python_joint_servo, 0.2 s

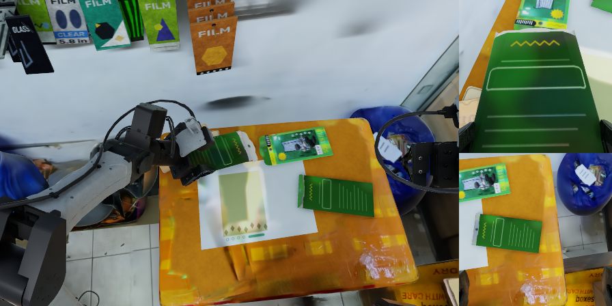R joints -12 76 98 -85 -5 -11, 267 -351 317, 45 0 -89, 1 -100 1, 98. L joints -21 106 66 -14 34 37, 382 65 100, 26 -69 -67, -94 -35 0, 87. Camera 47 5 843, 41 0 -91, -1 -100 0
right.servo_j([-0.205, 1.329, 1.704, -1.485, -0.089, -0.197])
right.gripper.move(0.098)
left.servo_j([-0.362, 1.848, 1.149, -0.238, 0.586, 0.652])
left.gripper.move(0.087)

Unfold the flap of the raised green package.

left.servo_j([-0.420, 1.942, 1.235, -0.198, 0.587, 0.584])
left.gripper.move(0.083)
